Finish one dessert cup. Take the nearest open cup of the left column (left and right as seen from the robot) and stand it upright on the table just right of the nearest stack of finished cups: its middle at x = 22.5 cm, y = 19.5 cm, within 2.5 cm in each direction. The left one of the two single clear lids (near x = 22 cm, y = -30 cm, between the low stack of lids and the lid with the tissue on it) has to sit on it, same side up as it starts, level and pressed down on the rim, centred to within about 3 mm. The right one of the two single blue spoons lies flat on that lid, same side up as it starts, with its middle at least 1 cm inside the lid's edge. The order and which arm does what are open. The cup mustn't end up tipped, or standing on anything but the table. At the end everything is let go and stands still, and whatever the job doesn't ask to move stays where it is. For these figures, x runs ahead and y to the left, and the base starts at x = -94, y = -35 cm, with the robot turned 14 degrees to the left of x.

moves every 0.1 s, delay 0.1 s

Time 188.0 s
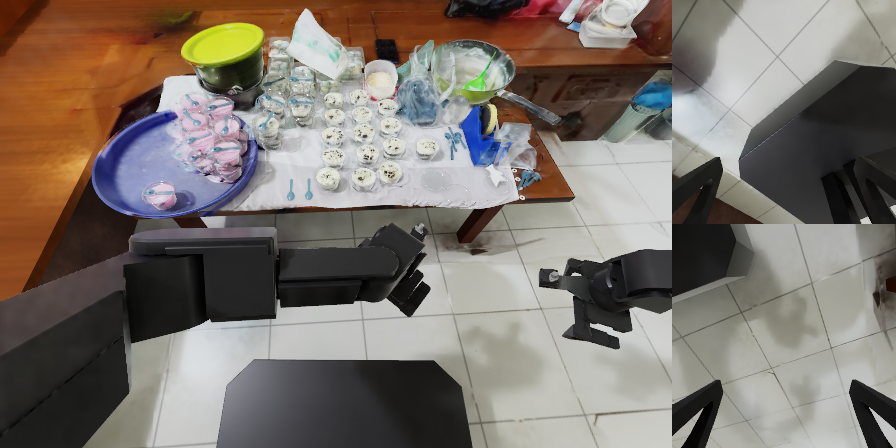C560 R612647287499600500531501595099e635566225 L524646298500600500575500434099e451584290

B520507500
B520507500
B519507500
B519507500
B519507500
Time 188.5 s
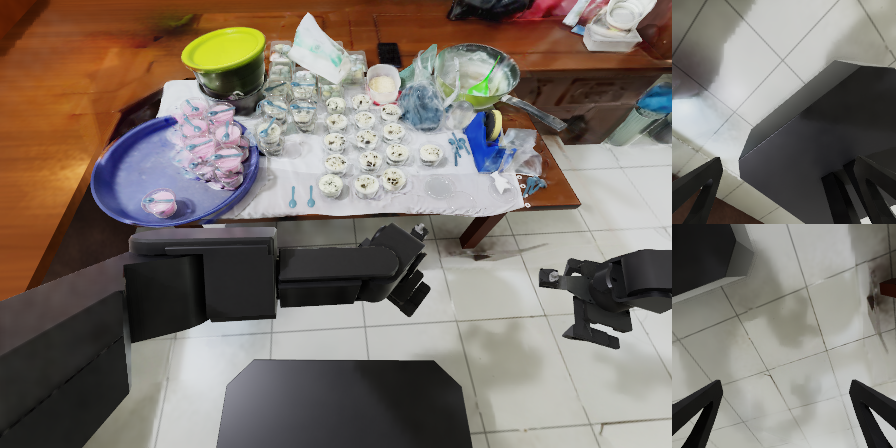C560 R612647287499600500531501595099e635566225 L524646298500600500575500434099e451584290

B519507500
B520507500
B520507500
B520507500
B520507500
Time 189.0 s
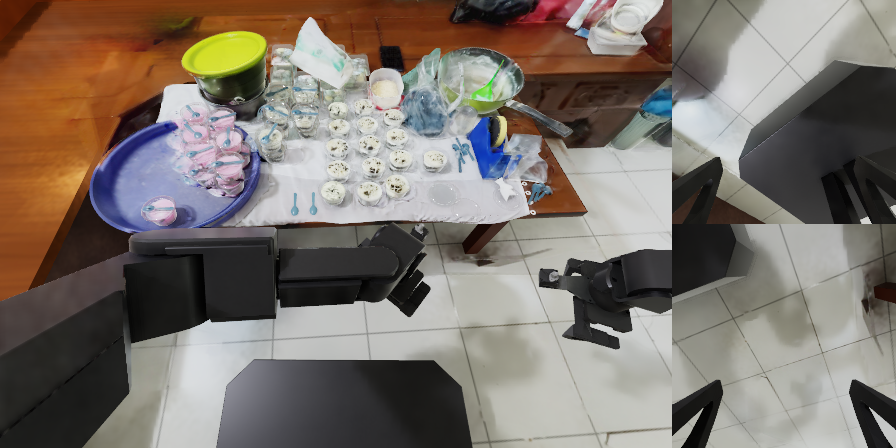C560 R612647287499600500531501595099e635566225 L524646298500600500575500434099e451584290

B520507500
B520507500
B520508500
B519508500
B519507500
